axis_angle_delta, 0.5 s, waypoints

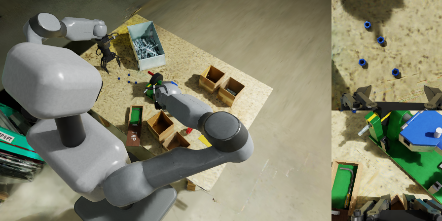R 423 -2 154, 22 33 -92, 73 -68 -7, 22. L 492 453 62, -4 -27 -96, -99 13 0, 88. Camera -47 -406 1143, 41 33 -85, 63 -77 0

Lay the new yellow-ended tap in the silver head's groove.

right position: -6.9 7.5 -4.2; rotation: -0.86 0.27 -0.43 21.0; gripper: 2.3
left position: 0.0 0.0 0.0; rotation: 0.52 0.04 0.85 0.2; gripper: 8.9
